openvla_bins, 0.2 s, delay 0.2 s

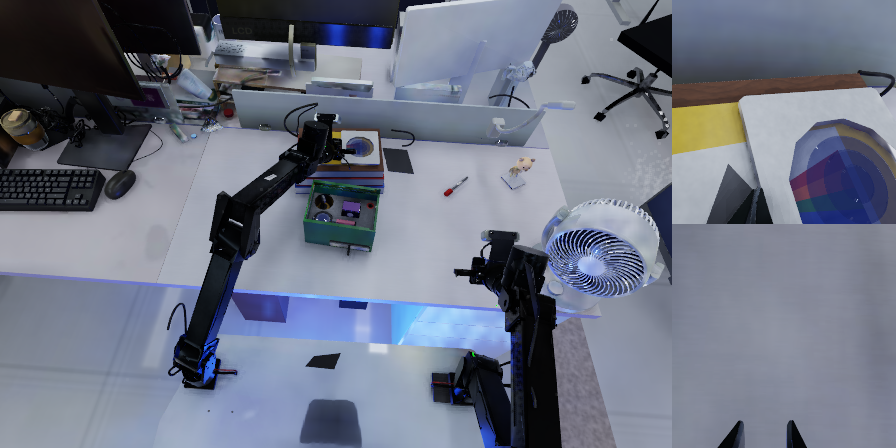R 342 92 862, 3 -23 97, 100 7 -2, 20. L 9 -232 1093, 43 -36 83, 90 15 -40, 0. Camera 932, 2 -52 -85

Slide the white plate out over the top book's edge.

128 128 128 128 128 128 56 132 128 128 128 128 128 0
